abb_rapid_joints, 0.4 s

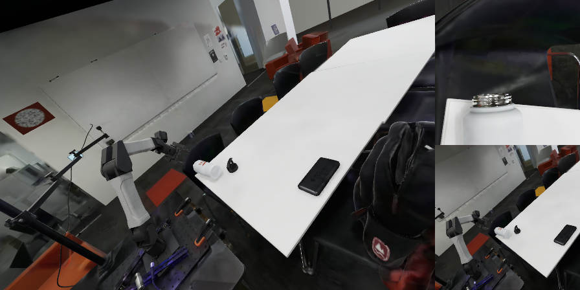R joints 45 117 91 -27 -2 -51, 380 342 184, 39 45 -80, 90 2 44, 74. Camera 190 -600 618, 37 81 -45, 68 -57 -47
MoveAbsJ [45.2,117.3,90.5,-26.6,-2.2,-51.4], vmax, fine, tool0;
g_MoveTo 73.8;

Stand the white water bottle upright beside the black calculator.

MoveAbsJ [56.2,129.8,98.6,-26.8,23.5,-44.5], vmax, fine, tool0;
g_MoveTo 73.5;
